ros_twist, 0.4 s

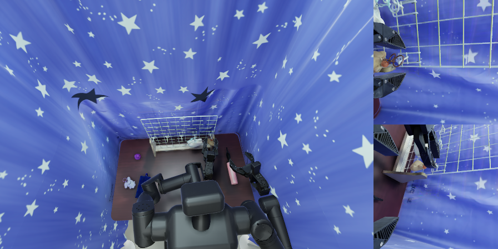R 371 -276 255, 87 35 -34, 37 -93 0, 108. L 486 -126 252, 97 -20 -14, -21 -98 0, 49. Camera 7 35 1316, 49 0 -87, -5 -100 -2

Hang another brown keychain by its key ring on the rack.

right_twist: {linear: {x: 0.000, y: 0.000, z: 0.000}, angular: {x: 0.00, y: 0.00, z: 0.00}}
right_gripper: {position: 0.108}
left_twist: {linear: {x: -0.071, y: 0.010, z: -0.002}, angular: {x: 0.00, y: -0.01, z: -0.05}}
left_gripper: {position: 0.050}
